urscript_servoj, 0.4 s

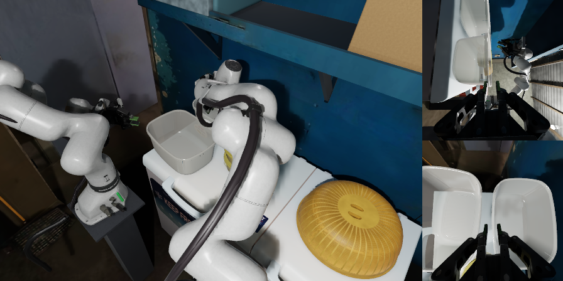R joints 9 40 40 -90 -11 143 -47, 567 235 217, 8 44 -90, 99 3 11, 28. L joints -48 -51 123 -138 -24 104 53, 298 489 163, 51 -86 -2, 0 -2 100, 26. Camera -192 -465 1014, 53 48 -70, 68 -74 0
servoj([0.1509, 0.7049, 0.6926, -1.5623, -0.1921, 2.4927, -0.8168]) # right
rq_move(176) # right
servoj([-0.8431, -0.8903, 2.1462, -2.4017, -0.4261, 1.8179, 0.9190]) # left
rq_move(181) # left

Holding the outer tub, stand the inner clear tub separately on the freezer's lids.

servoj([0.1437, 0.6907, 0.6958, -1.5813, -0.1880, 2.5006, -0.8188]) # right
rq_move(177) # right
servoj([-0.8459, -0.8813, 2.1457, -2.3997, -0.4214, 1.8136, 0.9169]) # left
rq_move(182) # left
